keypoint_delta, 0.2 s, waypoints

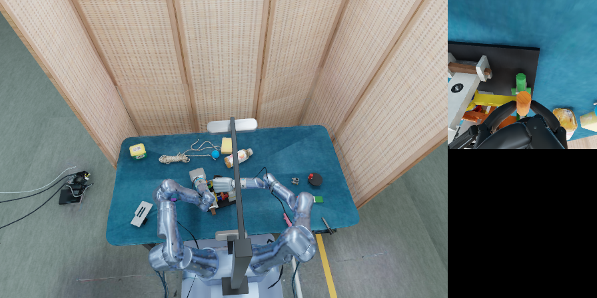R -43 1307 613, -8 96 28, -95 1 -30, 11, tips -27 101 105, -49 110 130, -52 87 95, -55 85 65, -70 83 53. L -125 1324 627, 50 87 5, -30 12 95, 16, tips 19 102 110, 43 112 135, 38 76 82, 48 74 63, 62 70 51. Camera 1406, -1 84 54, 100 1 0

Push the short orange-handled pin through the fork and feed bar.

R500500499489501497510500504t500500501i500499500 L507500499504498487495502516t500500501i500499500l500500500
